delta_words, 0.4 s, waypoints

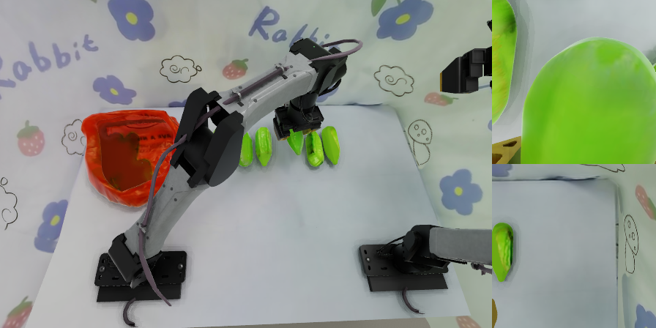R 438 331 343, 0 89 46, 100 -1 3, 94. L 147 550 375, 6 100 5, 96 -7 26, 50. Camera 640, 3 89 45, 100 -3 0

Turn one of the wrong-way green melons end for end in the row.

R right 0 L right 1 down 18 away 5 cw 6 tipleft 2 close 5
